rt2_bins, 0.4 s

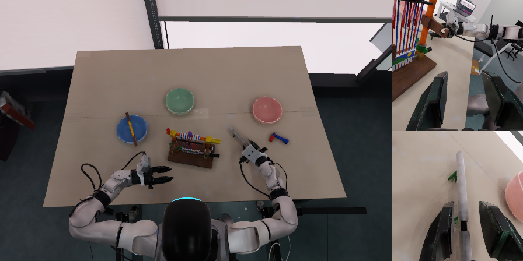R 370 -231 42, 82 37 -43, 56 -67 49, 26. L 220 84 157, 13 -98 -16, -88 -19 43, 37. Camera -1 -8 1077, 39 -1 -92, -1 -100 0

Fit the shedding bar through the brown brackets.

0 135 131 123 128 128 128 177 128 128 128 128 128 128 136
